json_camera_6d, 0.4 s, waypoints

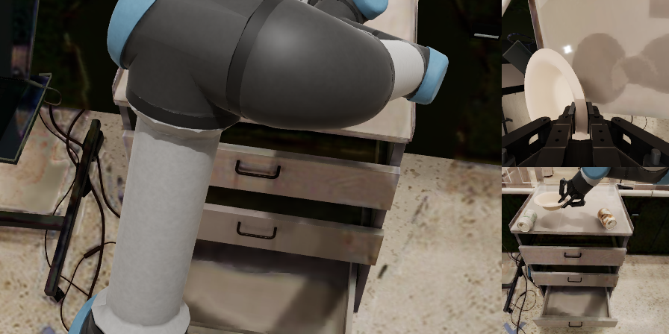R -7 -202 1247, -64 21 74, 65 65 38, 12. Camera 1764, 0 -60 -80
{"arm": {"position": [-0.007, -0.202, 1.247], "rotation": [0.408, -0.727, 0.552, 0.655, 0.654, 0.379], "gripper": 0.012}}

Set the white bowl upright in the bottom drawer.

{"arm": {"position": [-0.037, -0.053, 1.173], "rotation": [0.445, -0.719, 0.535, 0.643, 0.672, 0.368], "gripper": 0.012}}
